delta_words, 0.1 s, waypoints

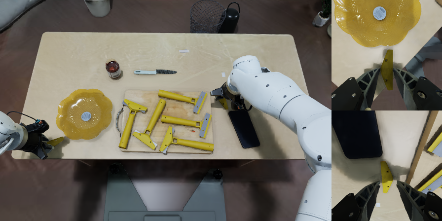R 250 819 399, -3 98 18, -99 0 -15, 38. L -409 803 193, 13 98 12, 68 0 -73, 29. Camera 851, 2 93 38, 100 -2 0

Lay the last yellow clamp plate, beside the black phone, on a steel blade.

R down 11 near 2 tipaway 0 open 1 L right 0 tipaway 0 close 5
